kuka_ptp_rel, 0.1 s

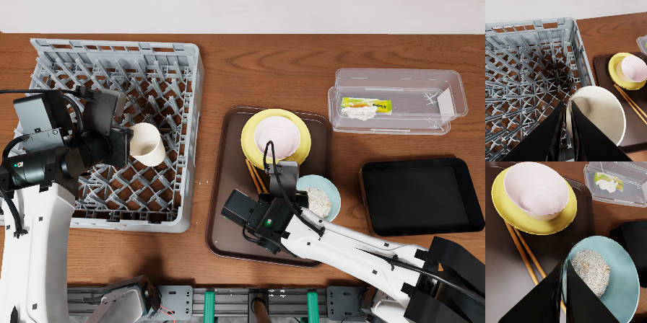R joints 60 94 53 -47 41 60, 236 -71 85, 57 -30 -76, -13 -95 27, 6. L joints 14 72 61 -45 22 21, 327 272 215, 60 -21 -77, -24 -97 7, 9. Camera 63 34 791, 34 1 -94, 0 -100 -1

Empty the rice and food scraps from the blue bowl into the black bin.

R: PTP_REL {A1 0.00, A2 -0.01, A3 0.06, A4 0.06, A5 -0.02, A6 0.01}
R: GRIP(0.0)
L: GRIP(0.0)
